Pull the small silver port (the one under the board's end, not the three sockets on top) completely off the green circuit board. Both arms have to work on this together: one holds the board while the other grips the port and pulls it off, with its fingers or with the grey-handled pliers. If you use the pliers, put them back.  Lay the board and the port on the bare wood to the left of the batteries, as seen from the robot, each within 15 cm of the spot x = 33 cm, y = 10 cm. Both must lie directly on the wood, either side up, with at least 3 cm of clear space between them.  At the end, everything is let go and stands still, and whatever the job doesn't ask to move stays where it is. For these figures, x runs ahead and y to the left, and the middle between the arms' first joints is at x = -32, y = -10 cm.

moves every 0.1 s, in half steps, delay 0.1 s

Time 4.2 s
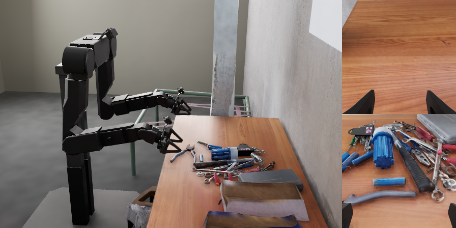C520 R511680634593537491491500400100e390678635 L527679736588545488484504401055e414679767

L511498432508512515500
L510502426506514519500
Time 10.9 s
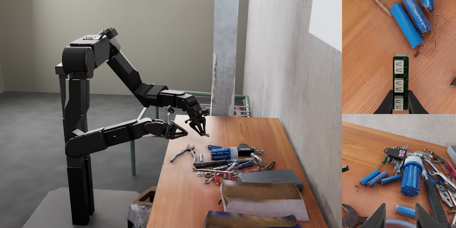C520 R519666647595524522526484405030e399674620 L540689688542580458419512443016e471656769

R539492540485468490500 L506474515491530473490
R541492540485468490500 L508474517491528473490
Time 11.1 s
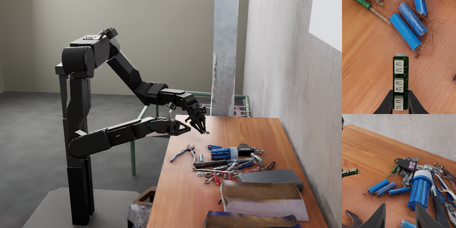C520 R523664653592520535539477411030e406672615 L540687689544573448414518453016e471654776

R541496540483468490500 L514472519491528473490
R542496538483470490500 L518466518493528473490
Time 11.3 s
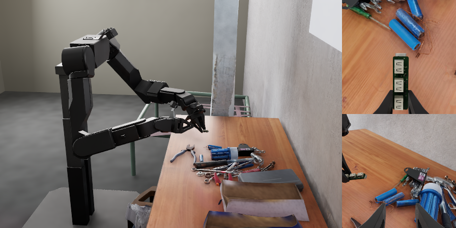C520 R525663657589518542546473415030e410670613 L541686690544568442412523459016e471652779

R542502538481470490500 L521468522493528473490
R541506542481468490500 L521476526491528473490
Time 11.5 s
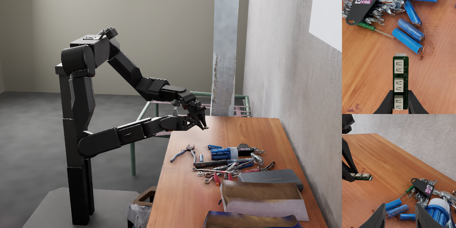C520 R528662662584516551553466423030e417668610 L542681691545560434411531468016e472649783

R543508540483470490500 L522484534493526475490
R542508538483470490500 L526490539495524476490
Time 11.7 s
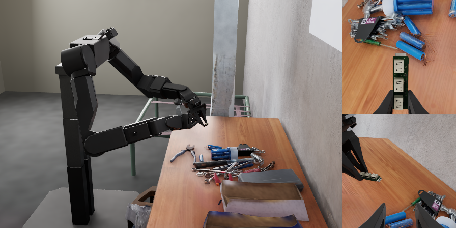C520 R532662667579514560560459431030e424665609 L544679694543553427411539476016e473646787

R541512540481470492500 L528488539495526476490
R543512540481470490500 L530486539495526476490
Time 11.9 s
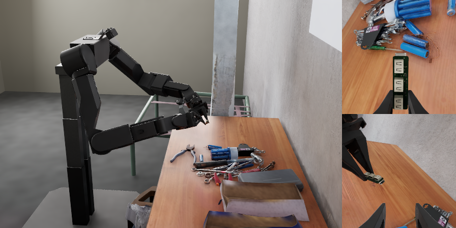C520 R535662673572515568566453441030e431662608 L545677696540546421413547484016e475642790

R545512539483470490500 L533486545495524476490
R543516544483470492500 L534488549493524477490
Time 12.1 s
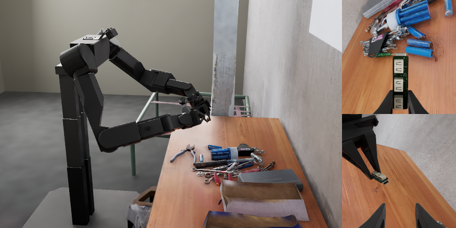C520 R538662677564515576569447452030e439658607 L548674699535540415417555491016e477638791

R541516548483470492500 L538490554493524477490
R541514558483470490500 L545490557495522476490
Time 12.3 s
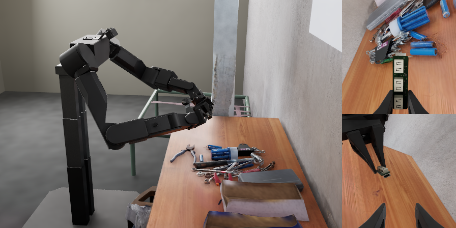C520 R542664681556517581572441463030e447653608 L550672703529533410422562498016e479634793

R539514566485468490500 L545492557498518480490
R535512563485470492500 L540494552498512486490
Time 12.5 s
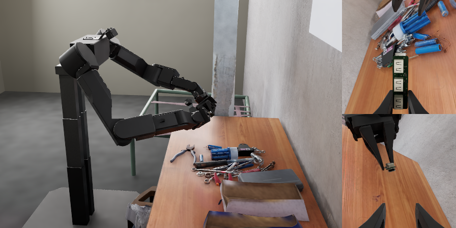C520 R545664689545519587572435477030e457647611 L554670709523527406428570503016e482629792

R526514537490484497500 L526502535501504494490
R522512532492486497500 L514508519
